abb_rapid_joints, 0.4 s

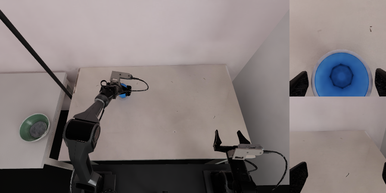R joints -3 -1 2 -3 13 0, 181 -306 159, 98 -6 -17, -6 -100 2, 94. L joints -11 111 -72 -5 20 4, 477 196 73, 54 -10 -83, -20 -98 -1, 88. Camera -24 49 894, 48 1 -88, -1 -100 -2
T_ROB_R: MoveAbsJ [-3.1,-1.3,2.3,-3.4,12.8,0.5], vmax, fine, tool0;
T_ROB_R: g_MoveTo 93.8;
T_ROB_L: MoveAbsJ [-11.3,111.0,-71.6,-4.9,19.8,3.9], vmax, fine, tool0;
T_ROB_L: g_MoveTo 87.8;

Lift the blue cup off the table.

T_ROB_L: MoveAbsJ [-11.4,111.7,-71.9,-5.0,18.0,3.9], vmax, fine, tool0;
T_ROB_L: g_MoveTo 87.3;
